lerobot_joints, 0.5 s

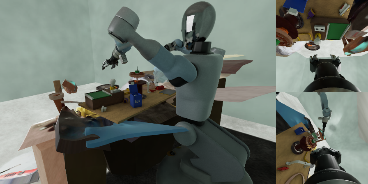R joints -113 -9 103 100 44 24 -49, 499 -188 966, 43 85 -29, 50 5 87, 0. L joints -89 -44 105 -109 33 -21 39, 617 179 881, 79 -11 -61, 14 99 0, 75. Camera -327 901 1052, 63 -72 -29, -75 -66 -1
{"right_j1.pos": -112.9, "right_j2.pos": -9.2, "right_j3.pos": 103.1, "right_j4.pos": 99.6, "right_j5.pos": 44.4, "right_j6.pos": 24.4, "right_j7.pos": -48.8, "right_grip.pos": 0, "left_j1.pos": -89.3, "left_j2.pos": -44.0, "left_j3.pos": 104.7, "left_j4.pos": -108.7, "left_j5.pos": 32.7, "left_j6.pos": -20.5, "left_j7.pos": 38.7, "left_grip.pos": 72}

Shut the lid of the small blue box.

{"right_j1.pos": -112.6, "right_j2.pos": -14.7, "right_j3.pos": 103.0, "right_j4.pos": 103.1, "right_j5.pos": 41.8, "right_j6.pos": 21.0, "right_j7.pos": -49.8, "right_grip.pos": 0, "left_j1.pos": -89.2, "left_j2.pos": -42.4, "left_j3.pos": 102.0, "left_j4.pos": -106.8, "left_j5.pos": 34.3, "left_j6.pos": -20.3, "left_j7.pos": 40.5, "left_grip.pos": 73}
